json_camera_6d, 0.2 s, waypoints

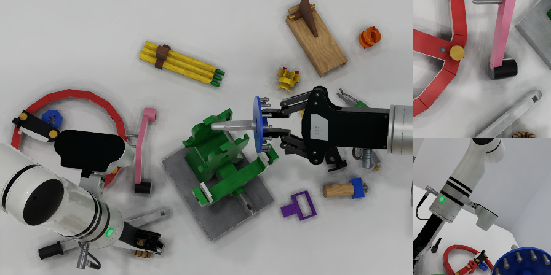R 81 -18 755, -95 -6 30, -3 -96 -28, 17. L -93 156 907, 28 33 90, 94 10 -32, 36. Camera 935, 0 -27 -96
{"right": {"position": [0.081, -0.018, 0.755], "rotation": [-0.301, 0.277, -0.912, -0.029, -0.959, -0.281], "gripper": 0.017}, "left": {"position": [-0.093, 0.156, 0.907], "rotation": [0.196, -0.938, 0.287, 0.941, 0.098, -0.325], "gripper": 0.036}}

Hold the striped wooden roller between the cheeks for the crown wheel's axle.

{"right": {"position": [0.081, -0.017, 0.755], "rotation": [-0.307, 0.277, -0.910, -0.032, -0.959, -0.281], "gripper": 0.000}, "left": {"position": [-0.093, 0.157, 0.907], "rotation": [0.195, -0.938, 0.287, 0.940, 0.095, -0.326], "gripper": 0.000}}
